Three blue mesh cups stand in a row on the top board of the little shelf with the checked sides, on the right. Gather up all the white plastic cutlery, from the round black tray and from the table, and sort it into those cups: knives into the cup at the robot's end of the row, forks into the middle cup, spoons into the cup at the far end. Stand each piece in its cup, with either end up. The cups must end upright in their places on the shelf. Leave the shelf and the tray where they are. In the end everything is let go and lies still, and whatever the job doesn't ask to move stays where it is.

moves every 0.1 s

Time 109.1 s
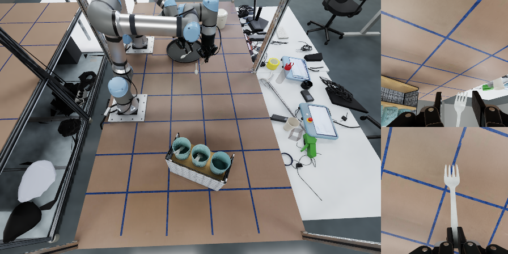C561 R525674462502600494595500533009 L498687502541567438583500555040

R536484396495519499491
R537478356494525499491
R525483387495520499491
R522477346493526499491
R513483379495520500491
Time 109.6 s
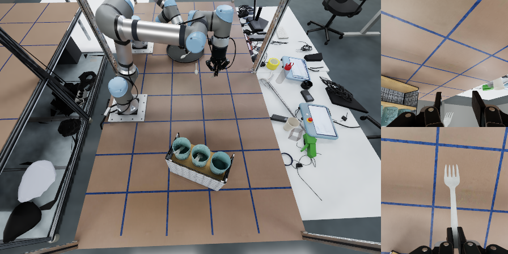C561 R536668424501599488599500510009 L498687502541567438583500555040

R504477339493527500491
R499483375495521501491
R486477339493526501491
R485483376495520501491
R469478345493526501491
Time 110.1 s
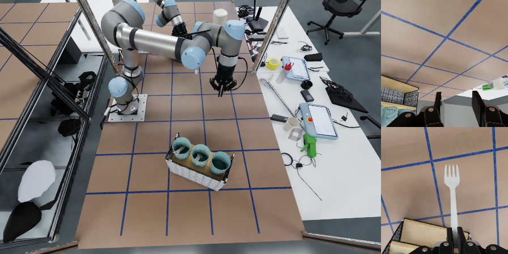C561 R536662382497598482599500486009 L498687502541567438583500555040

R473484381495520501491
R456480356494524502491
R463485391495519502491
R446482372495522502491
R456486403496517502491
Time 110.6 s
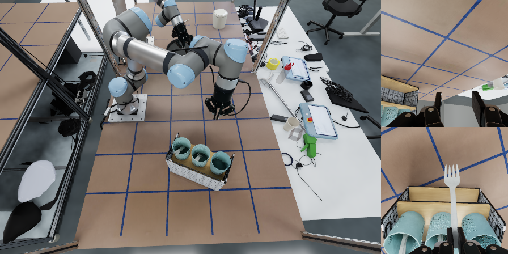C561 R526657344491597478593500464009 L498687502541567438583500555040

R443484391496520502491
R435483391496520503491
R446487413496516502491
R446488421497515502491
R457491441497511502491
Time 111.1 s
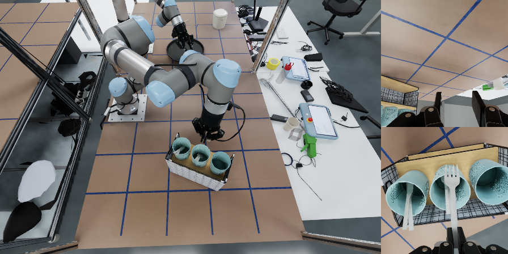C561 R511653315486596476585500448009 L498687502541567438583500555040

R469494459498508501491
R480496475499505501491
R489498486
R494499493
R497500496
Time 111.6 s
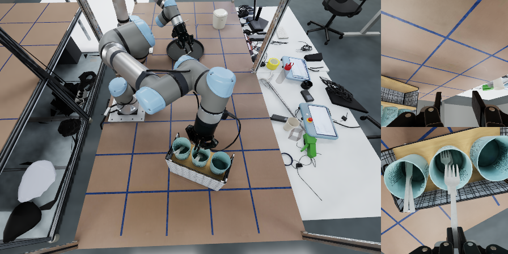C561 R505651308484596476583500444009 L498687502541567438583500555040

R498500498
R498500498
R499500499
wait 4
R504516502498500501491
R512551505494500505491
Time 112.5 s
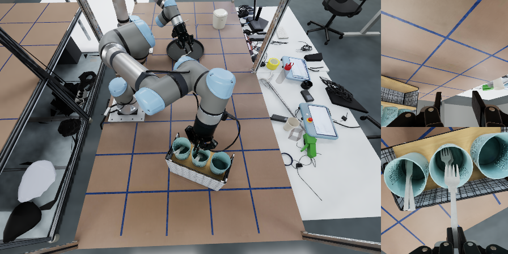C561 R504652307483596476582500443009 L498687502541567438583500555040

R517584513489500508491
R516591517488500508491
R512573516490500507491
R507548512493500504491
R503526508496500502491
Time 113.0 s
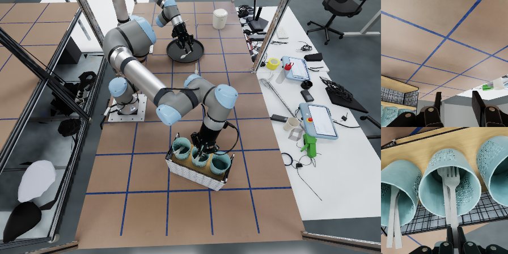C561 R508674310476591467582501443009 L498687502541567438583500555040

R502512505
R501505503
R501501502
hold
hold
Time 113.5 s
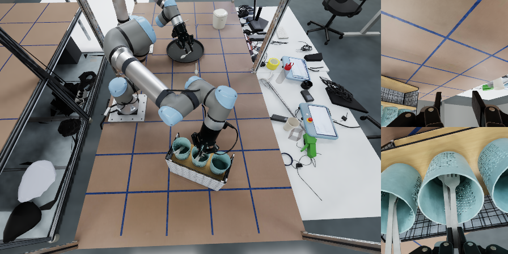C561 R509677311476591466582500443009 L498687502541567438583500555040

hold
hold
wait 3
R500499500500500500531
R500500500500500500531
R502495503501500499531
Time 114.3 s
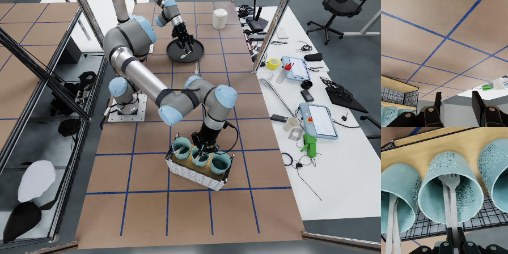C561 R509676311476591466582500443013 L498687502541567438583500555040

R504490505502500499531
R506486508503500498523
R507483510503500498508
R508481512504500497500
R506485510503500498500
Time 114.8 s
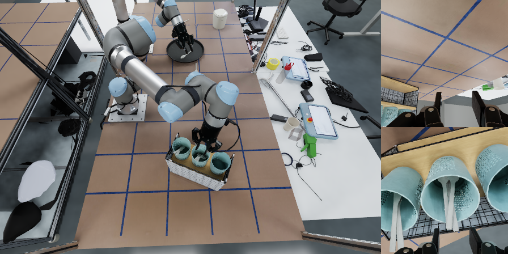C561 R510672313478592468582500443040 L498687502541567438583500555040

R507484510503500498500
R507484510503500498500
R508482511503500497500
R508481512504500497500
R509481512504500497500
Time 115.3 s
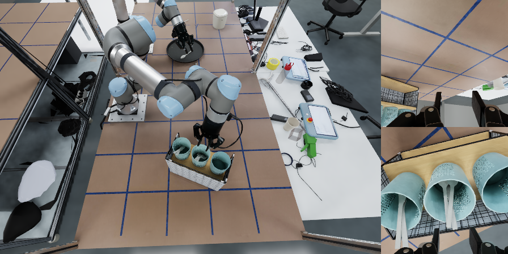C561 R512667316480594472582500443040 L498687502541567438583500555040

R507485510503500497500
R505489507
R503494504
R502497502
R501499501
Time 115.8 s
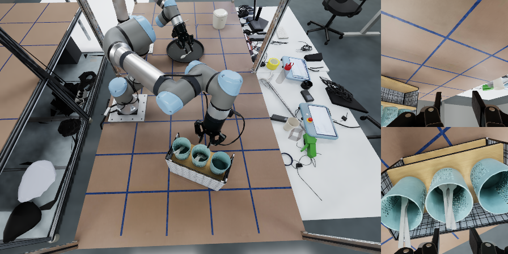C561 R514664318482595474582500443040 L498687502541567438583500555040

hold
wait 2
L500500500492487512500
L500500500485475524500
L500500500478463535500
L500500500473456542500
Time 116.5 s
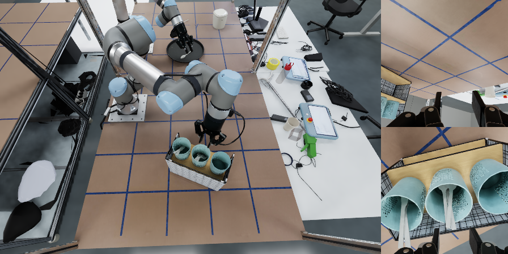C561 R514664318482595474582500443040 L498687502541567438571518567040

L500500500471451545500
L500499500470449547500
L500499500477461536500
L499500500484473525500
L499500499491485514500
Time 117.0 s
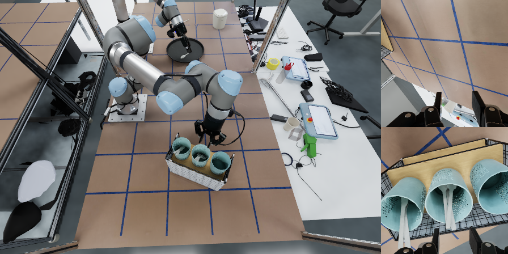C561 R514664318482595474582500443040 L498687503541567438522558578040

L499500499495493507500
L499500499498497503500
L502501503499497502500
L510504513499494503500
L523508529499489506500
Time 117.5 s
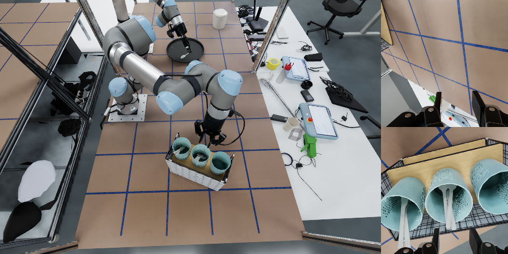C561 R514664318482595474582500443040 L498687503542567439514562577040

L539514550499481509500
L554520573498473513500
L566527598497465517500
L554523583498471514500
L558526602496465516500
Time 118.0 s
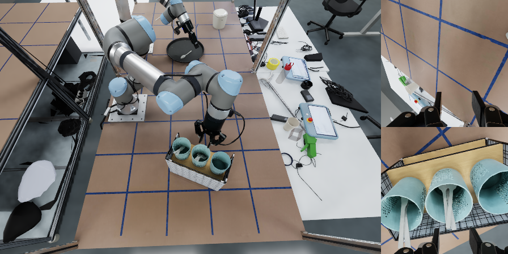C561 R514664318482595474582500443040 L513693524548572449484564575040

L560530623495458518500
L548525603496465515500
L549530629494457518500
L534523598495468513500
L534528628493459516500
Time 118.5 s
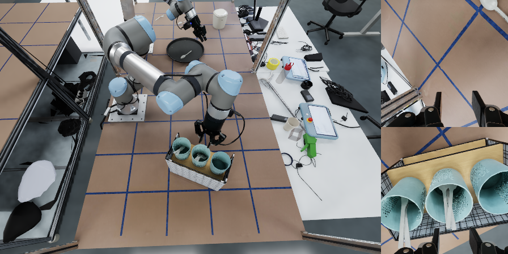C561 R514664318482595474582500443040 L527701558552578465446562557040

L524522599495468512500
L522529633492457516500
L514523604494467512500
L509529639491455515500
L504523608493465512500
